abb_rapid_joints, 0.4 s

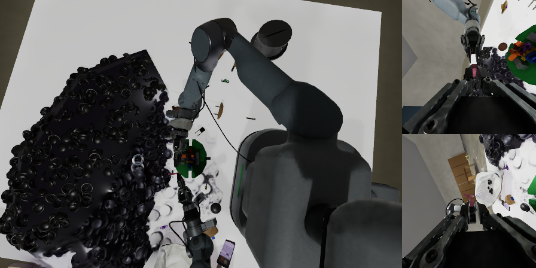R joints 11 50 -115 80 142 -28 -70, 347 -37 326, 2 100 -1, -26 -1 -96, 18. L joints 9 -29 91 -109 30 3 -40, 328 5 332, 47 -87 -13, -28 -1 -96, 11. Camera 246 -89 1187, 2 -12 -99, -99 -16 0
T_ROB_R: MoveAbsJ [11.0,49.7,-115.0,79.6,142.2,-28.2,-69.5], vmax, fine, tool0;
T_ROB_R: g_MoveTo 17.6;
T_ROB_L: MoveAbsJ [9.1,-29.5,90.6,-109.0,29.9,3.3,-40.0], vmax, fine, tool0;
T_ROB_L: g_MoveTo 10.9;

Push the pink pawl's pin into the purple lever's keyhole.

T_ROB_R: MoveAbsJ [11.1,48.7,-115.5,78.8,141.0,-29.0,-71.1], vmax, fine, tool0;
T_ROB_R: g_MoveTo 17.7;
T_ROB_L: g_MoveTo 0.0;
